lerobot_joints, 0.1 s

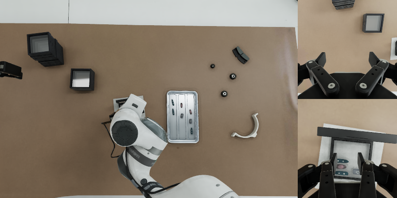R joints 47 26 -2 -106 -14 146 41, 505 79 50, 27 7 -96, 27 -96 0, 40. L joints 1 0 -3 -97 -1 101 1, 581 421 315, 3 -1 -100, 0 -100 1, 88. Camera 427 7 886, 15 -3 -99, 0 -100 3
{"right_j1.pos": 46.5, "right_j2.pos": 25.9, "right_j3.pos": -2.3, "right_j4.pos": -106.3, "right_j5.pos": -14.3, "right_j6.pos": 146.4, "right_j7.pos": 41.4, "right_grip.pos": 45, "left_j1.pos": 0.9, "left_j2.pos": 0.1, "left_j3.pos": -3.4, "left_j4.pos": -96.9, "left_j5.pos": -0.7, "left_j6.pos": 100.6, "left_j7.pos": 0.9, "left_grip.pos": 100}

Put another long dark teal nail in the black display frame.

{"right_j1.pos": 39.3, "right_j2.pos": 17.0, "right_j3.pos": 2.5, "right_j4.pos": -117.6, "right_j5.pos": -9.4, "right_j6.pos": 148.1, "right_j7.pos": 24.0, "right_grip.pos": 45, "left_j1.pos": 0.9, "left_j2.pos": 0.1, "left_j3.pos": -3.4, "left_j4.pos": -96.9, "left_j5.pos": -0.7, "left_j6.pos": 100.6, "left_j7.pos": 0.9, "left_grip.pos": 100}
